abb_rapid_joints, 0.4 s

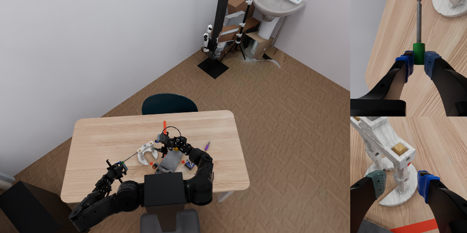R joints 52 18 -73 46 31 39 14, 349 54 127, 21 85 -49, 97 -24 0, 41. L joints 39 -66 2 100 2 4 -9, 237 262 148, 79 -24 -56, -61 -38 -70, 15. Camera -162 -38 1334, 50 -3 -86, -8 -100 -1
T_ROB_R: MoveAbsJ [51.5,18.1,-73.0,45.9,30.6,38.7,13.9], vmax, fine, tool0;
T_ROB_R: g_MoveTo 41.1;
T_ROB_L: MoveAbsJ [38.7,-66.1,1.7,100.2,1.5,3.9,-8.9], vmax, fine, tool0;
T_ROB_L: g_MoveTo 14.9;

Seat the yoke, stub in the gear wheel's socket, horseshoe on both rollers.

T_ROB_R: MoveAbsJ [51.5,13.1,-74.0,40.1,28.9,38.0,15.6], vmax, fine, tool0;
T_ROB_R: g_MoveTo 41.0;
T_ROB_L: g_MoveTo 0.0;
